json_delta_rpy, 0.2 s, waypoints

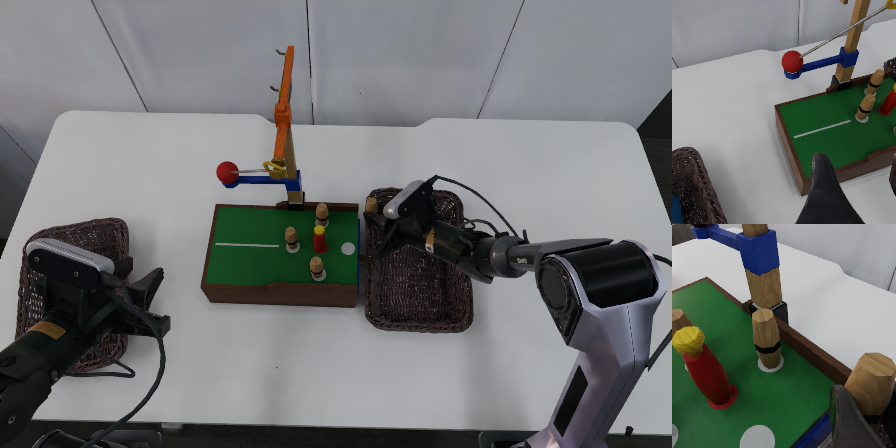R 414 -95 134, 60 68 -43, 72 -69 -7, 21. L 219 231 320, 80 -27 -53, -33 -94 -1, 37. Camera -20 -15 884, 48 -1 -88, -1 -100 1

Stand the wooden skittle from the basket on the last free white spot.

{"right": {"position": {"x": -45.1, "y": 39.0, "z": 2.4}, "rotation": {"roll": 4.0, "pitch": -8.0, "yaw": 18.4}, "grip": 0.00}, "left": {"position": {"x": -0.2, "y": -0.2, "z": -0.9}, "rotation": {"roll": 0.3, "pitch": 0.7, "yaw": 0.0}, "grip": 0.38}}
